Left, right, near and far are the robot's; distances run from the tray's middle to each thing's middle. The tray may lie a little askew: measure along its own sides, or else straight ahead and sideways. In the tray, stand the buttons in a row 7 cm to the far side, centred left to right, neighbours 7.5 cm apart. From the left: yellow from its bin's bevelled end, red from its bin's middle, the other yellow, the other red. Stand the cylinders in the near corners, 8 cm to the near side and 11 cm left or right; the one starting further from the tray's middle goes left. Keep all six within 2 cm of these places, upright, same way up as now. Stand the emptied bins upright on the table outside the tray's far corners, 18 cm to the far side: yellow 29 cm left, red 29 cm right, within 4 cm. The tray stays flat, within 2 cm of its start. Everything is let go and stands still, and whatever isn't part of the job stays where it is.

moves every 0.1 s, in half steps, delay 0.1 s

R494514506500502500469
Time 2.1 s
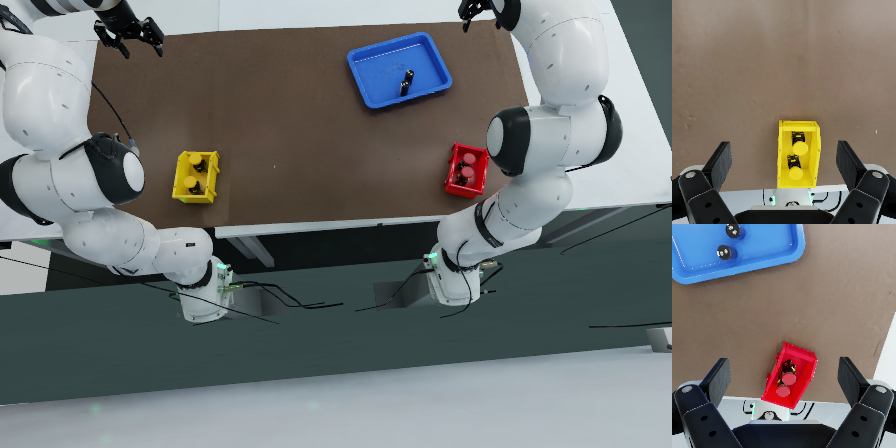C572 R595695447500599490599501512087e595643336 L371701430505600496600496502087e386643315

R485528513498504500469
R468558528496510500469
R451586543496516500485
R432618560492528499500
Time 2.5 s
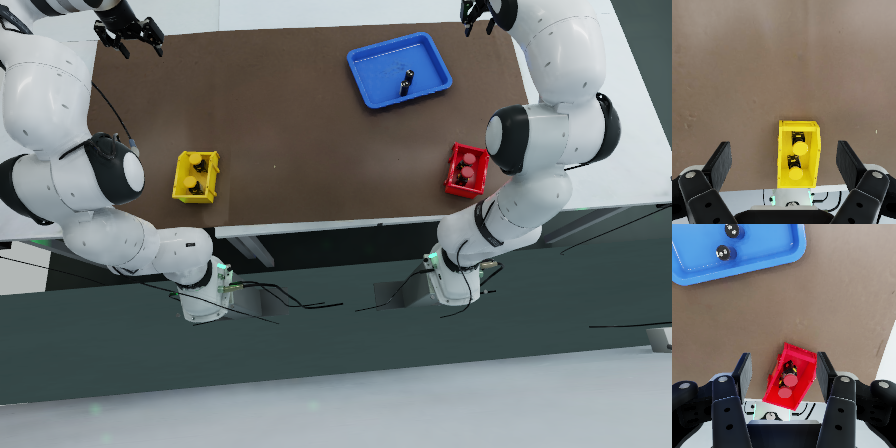C572 R594699448500599488599501510056e594644338 L371701430505600496600496502087e386643315

R419640567488538501500
R411652574486548503500
R411654578484554503500
R412650582484556505500
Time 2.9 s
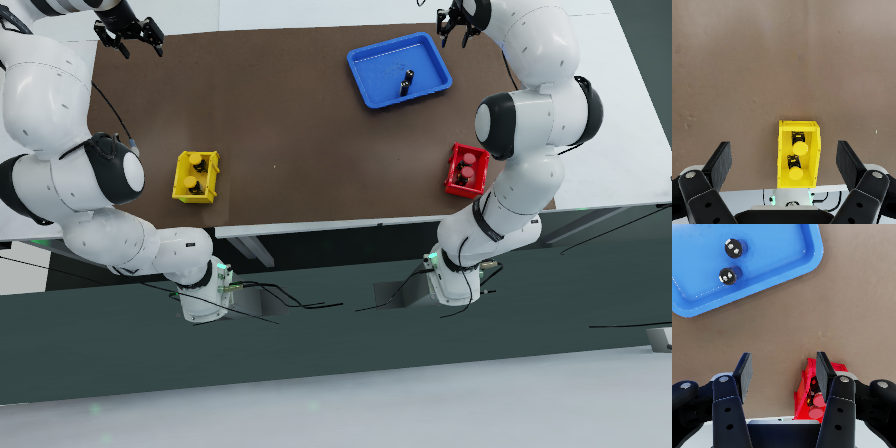C572 R583720456499598482600500492056e592648350 L371701430505600496600496502087e386643315

R412644586484554505500
R416640585488548505500
R420636581490544505500
R433622568494532506500
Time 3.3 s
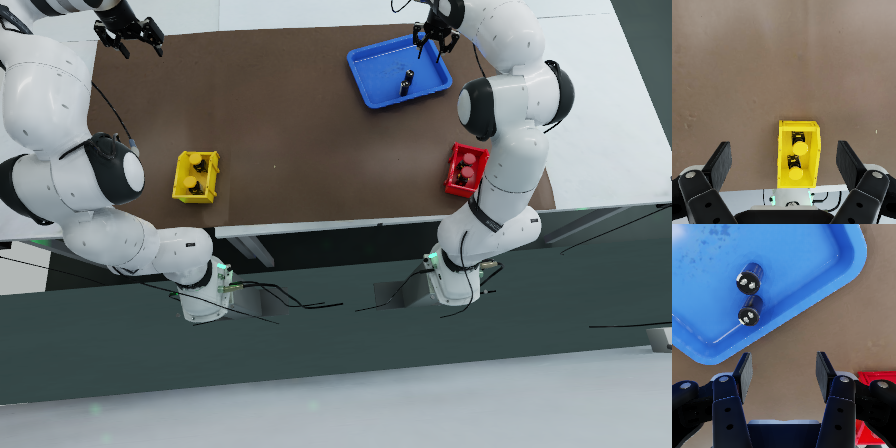C572 R571744466492596475595499467056e588658365 L371701430505600496600496502087e386643315

R448608555496524506500
R465578540498514504500
R476556528500510504500
R483524521502508504500
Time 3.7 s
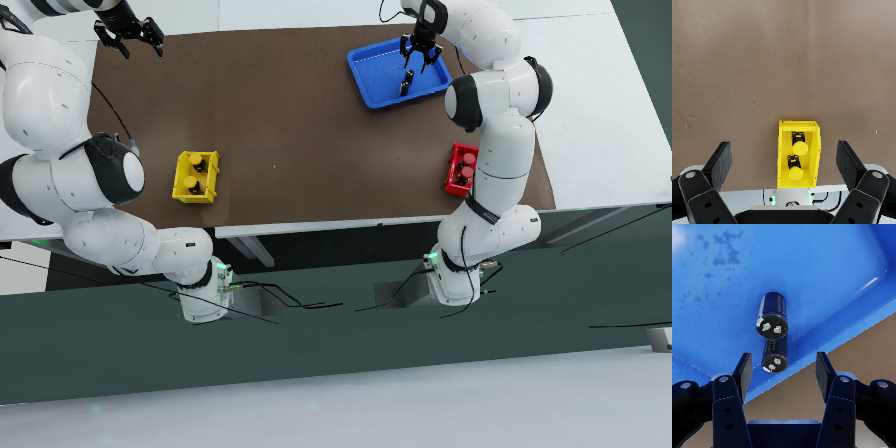C572 R566760471489595472591498459056e586667375 L371701430505600496600496502087e386643315

R485504515504506504500
R485494513504506504500
R485492511502506504500
R485492509502506504500
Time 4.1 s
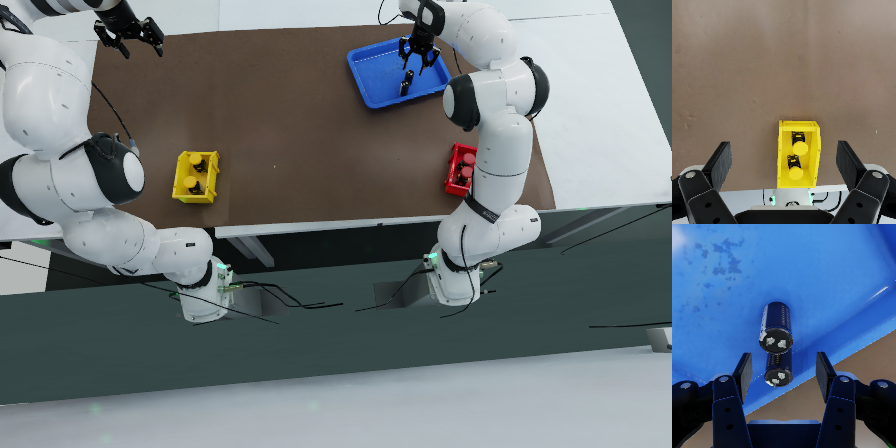C572 R565765473489595472591498458056e586669377 L371701430505600496600496502087e386643315

R485492509502506504500
R489494507
R494498506
R498500502
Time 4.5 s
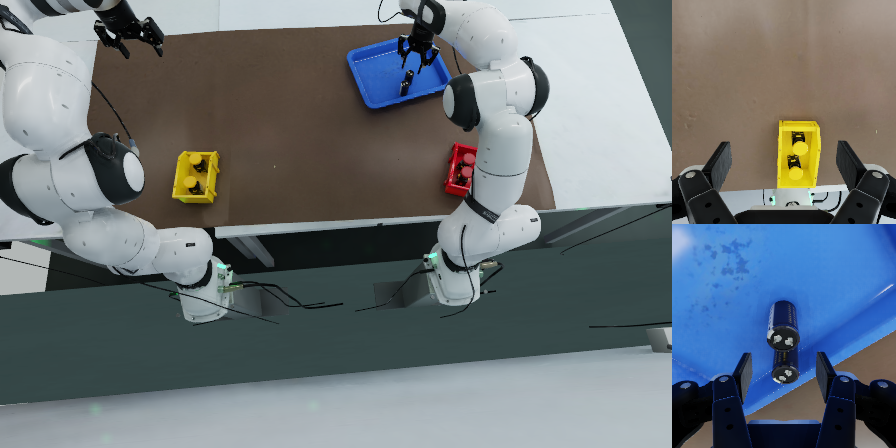C572 R564763473487595473590500456056e586669377 L371701430505600496600496502087e386643315

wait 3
R502518502
R502536506
R502554504
R502568502
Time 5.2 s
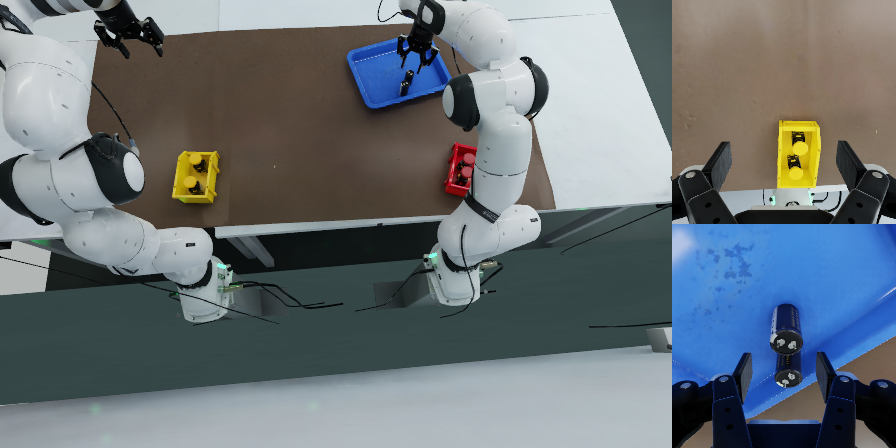C572 R563765474487596474589500455056e585670378 L371701430505600496600496502087e386643315

R502562498
R502550496
R502528494
R502510494
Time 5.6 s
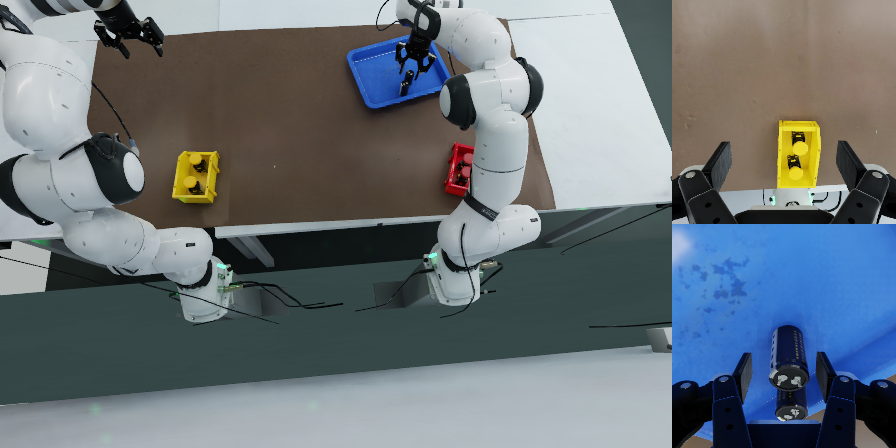C572 R564774475487596474589500455056e585673380 L371701430505600496600496502087e386643315

R503502492
R503498492
R503498492500496500460
R503498492500496500460
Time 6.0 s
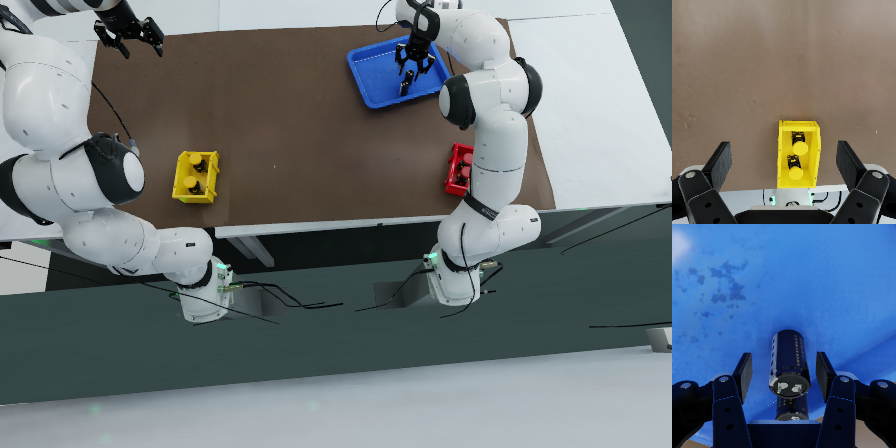C572 R564775475487596474589500454056e585673380 L371701430505600496600496502087e386643315

R503500492500496500460
R503500492500496500460
R503498492500496500469
R503498492500498500469
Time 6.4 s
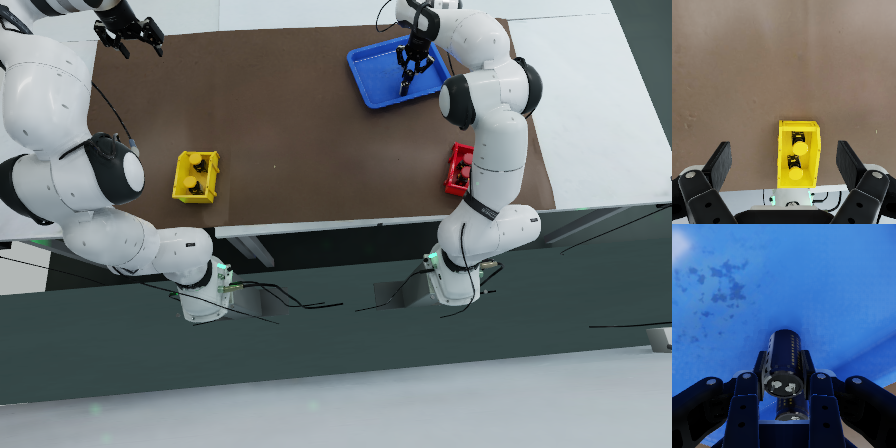C572 R563775475487596474589500455031e585673380 L371701430505600496600496502087e386643315

R503488492500498500469
R502476494
R508456499
R516440499
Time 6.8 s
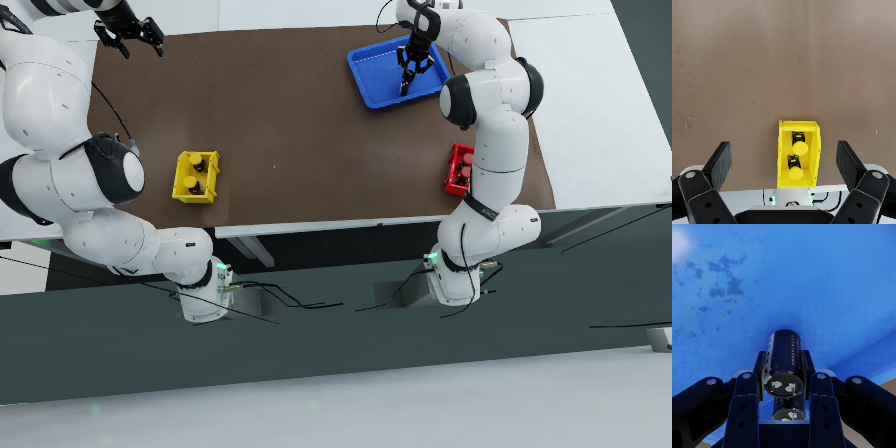C572 R564774475487596474590500456031e585672379 L371701430505600496600496502087e386643315

R534438496
R554442496
R560458496
R560474496
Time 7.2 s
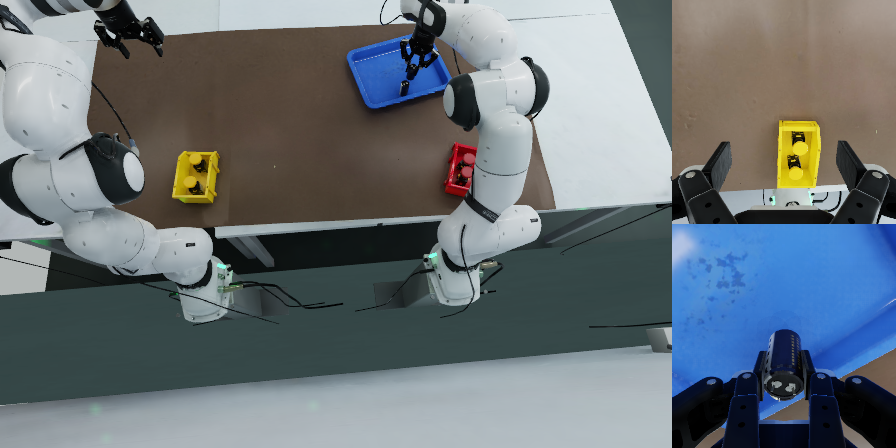C572 R566767475486596475590502456031e586669377 L371701430505600496600496502087e386643315

R542486497
R526494496
R514494495
R510494495
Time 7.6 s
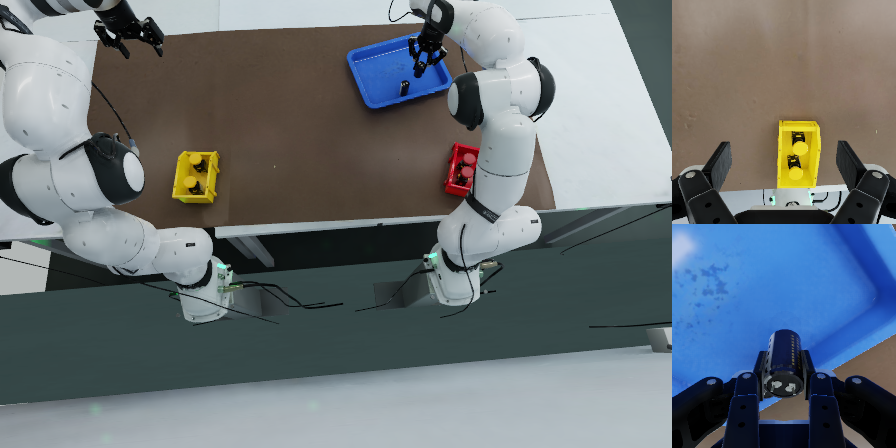C572 R572765475486596475589502455031e588668377 L371701430505600496600496502087e386643315

R510494495
R510494495
R510494499
R510494501
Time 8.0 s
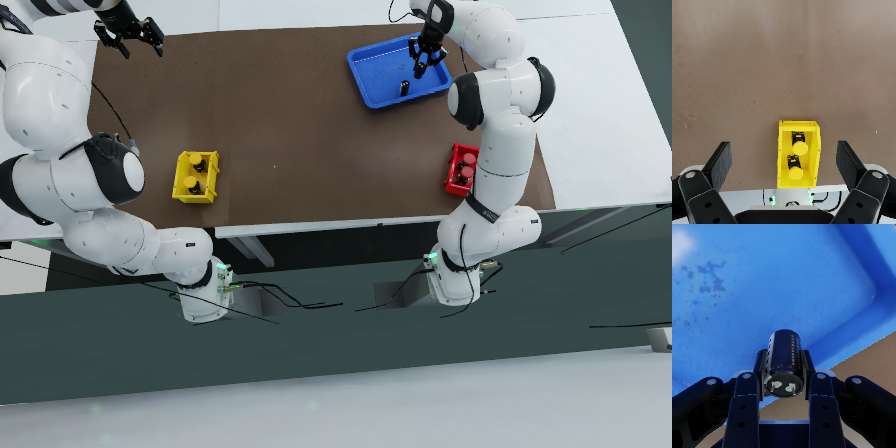C572 R572765474486595474589501455031e588668377 L371701430505600496600496502087e386643315

R508494505
R506496504
R504498504
R502500504
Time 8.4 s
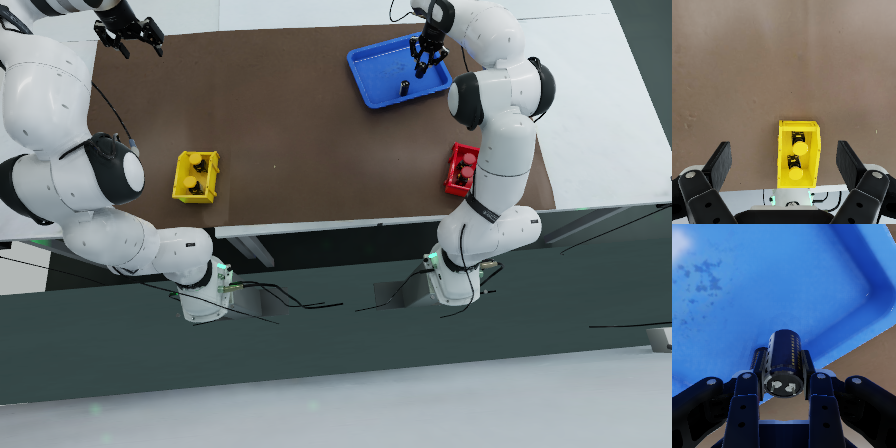C572 R572764474486595473590501456031e588668377 L371701430505600496600496502087e386643315

R502502504
R500504502
R500504502
R498504502
R498504502
R498504502
R498504502
R498504502
R498502502
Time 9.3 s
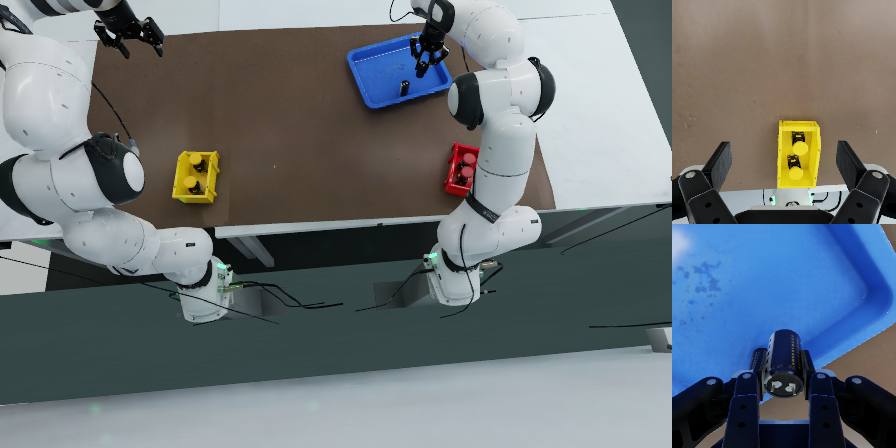C572 R573764474487596473590500456031e588668377 L371701430505600496600496502087e386643315

hold
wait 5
R516504499
R530506500
R560514500
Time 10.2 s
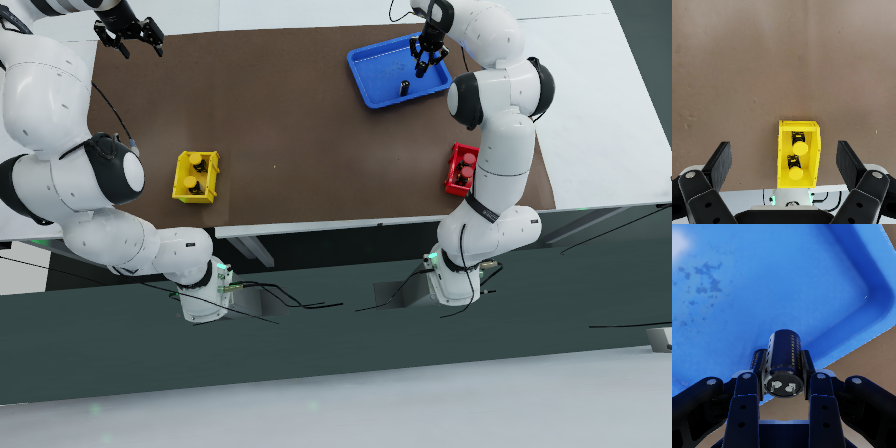C572 R573764474487596473590500456031e588669377 L371701430505600496600496502087e386643315

R582520497
R580534497
R564544496
R538548495
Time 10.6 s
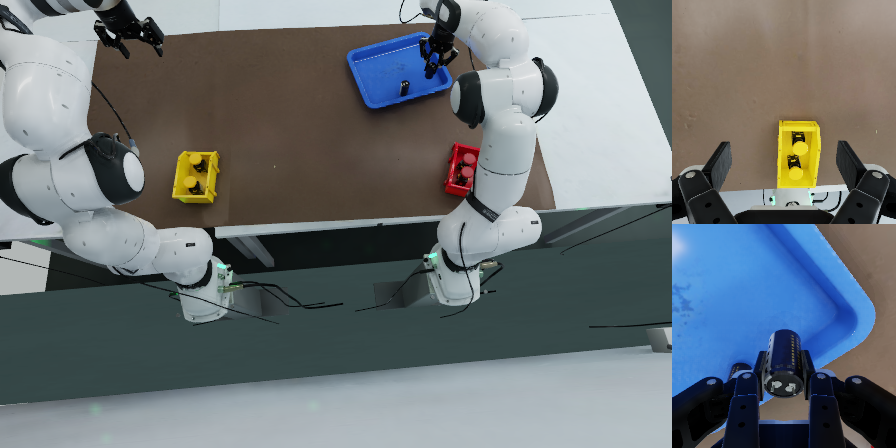C572 R583767475488595473589499455031e590670378 L371701430505600496600496502087e386643315

R516546497
R504532498
R502518498
R500508498
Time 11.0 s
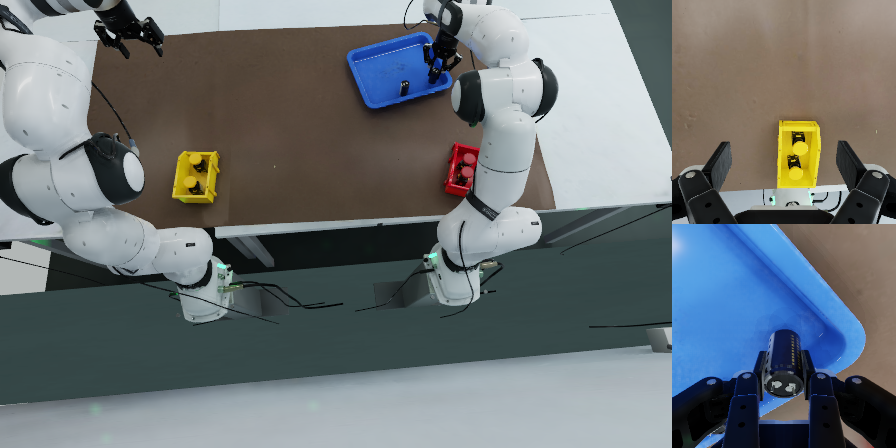C572 R586772474488595472589498455031e592671380 L371701430505600496600496502087e386643315

R500504498
hold
hold
R500502496504500502525
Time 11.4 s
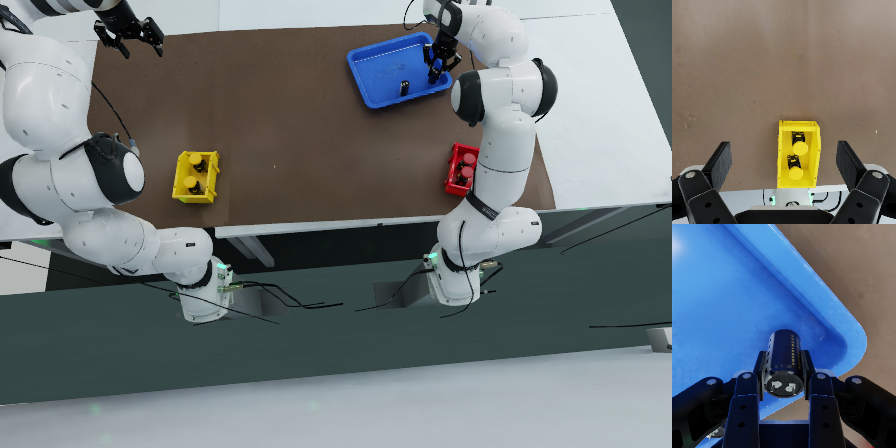C572 R586773475488595472590499455031e592672380 L371701430505600496600496502087e386643315

R501500492502500502525
R499496492502500502525
R499492492500500502518
R498476496500500502506
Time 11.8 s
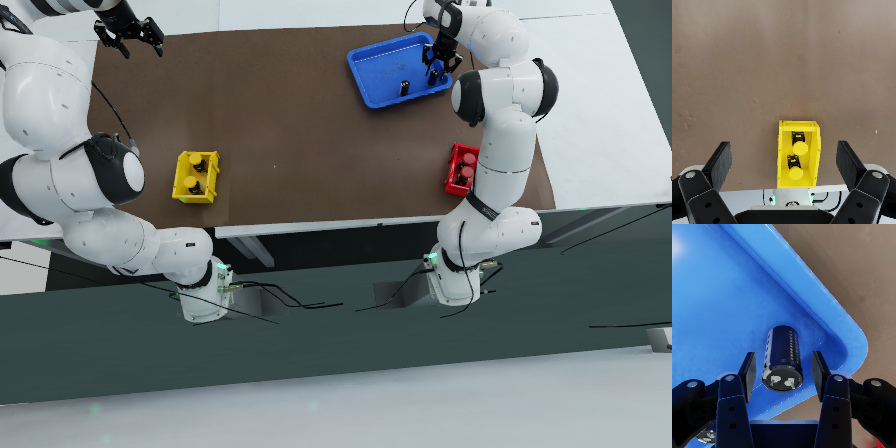C572 R587774475488596473590499456053e592671379 L371701430505600496600496502087e386643315

R498462498
R490438495502498500500
R483420489502494500500
R454418473512474495500
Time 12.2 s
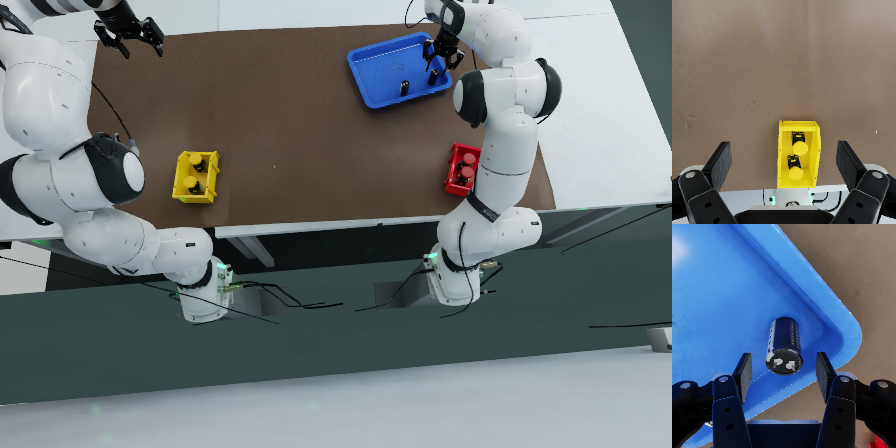C572 R586768475487596476590501456056e591668377 L371701430505600496600496502087e386643315

R431426459525454488500
R407450448535440484500
R394470437541436487500
R410504436533448490500
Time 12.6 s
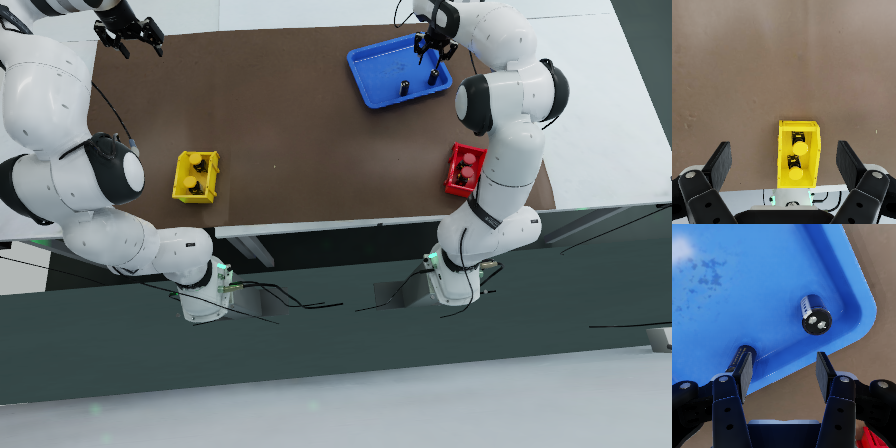C572 R575757473495599487597502477056e589659367 L371701430505600496600496502087e386643315

R434528441522462493500
R472546462512480495500
R497554486506490496500
R510542503
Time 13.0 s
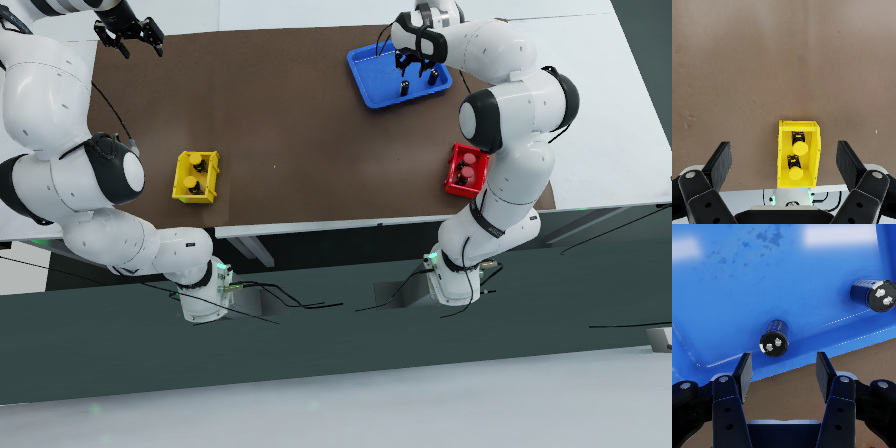C572 R562760464498600499600502497056e586651355 L371701430505600496600496502087e386643315

R511524511
R509510517
R509504519
R509504519
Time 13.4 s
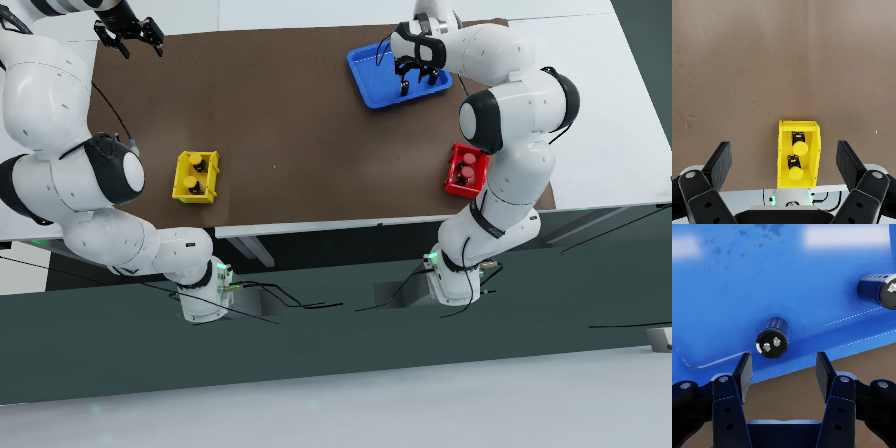C572 R563763462498600500600502498056e586651355 L371701430505600496600496502087e386643315

R509504519
R507504516
R503504516
R499504512
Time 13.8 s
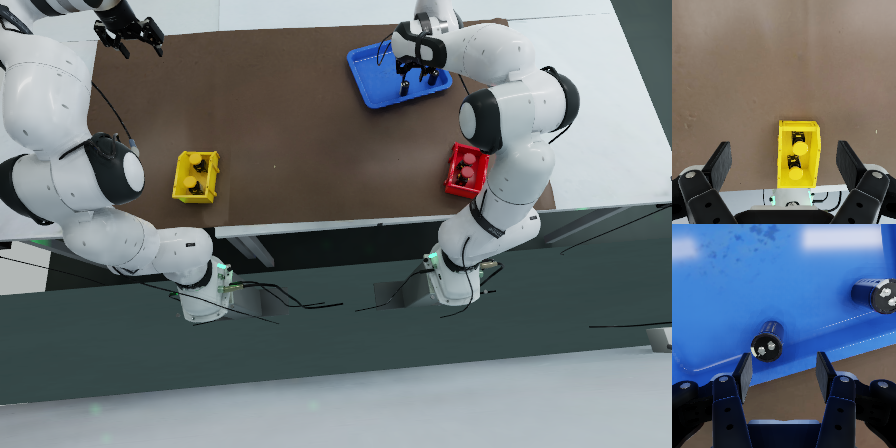C572 R564763464499600500600501498056e586651355 L371701430505600496600496502087e386643315

R498504506
hold
hold
R498496496
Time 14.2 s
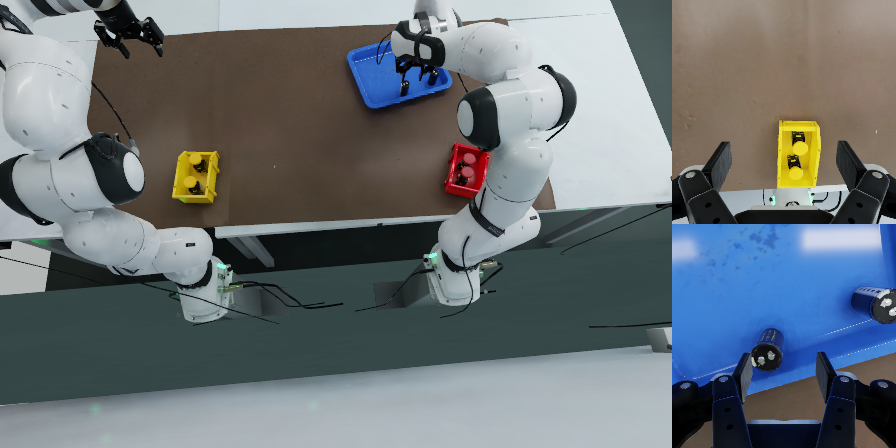C572 R564764465500600500600500498056e586652357 L371701430505600496600496502087e386643315

R498496494
R498496494
R498496494
R498496494
R498496494
R500496494
R500496496
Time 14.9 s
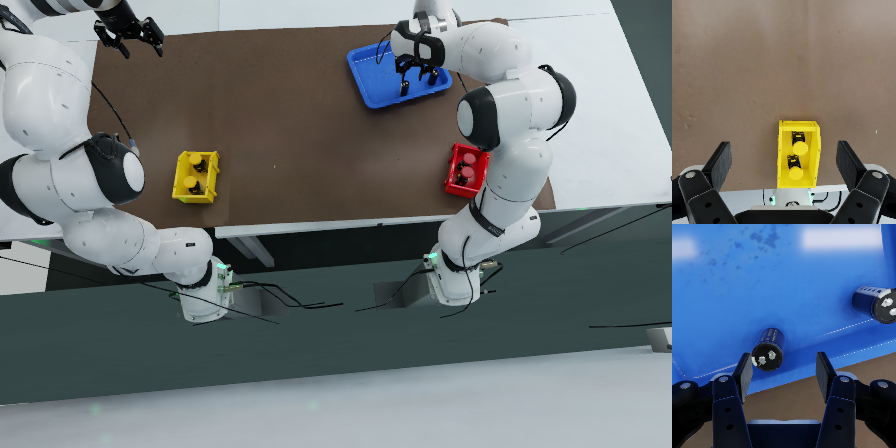C572 R564764465500600500600500498056e586652357 L371701430505600496600496502087e386643315

R500496496
R500496496
R486500497
R472504496
R470522496
R474540498
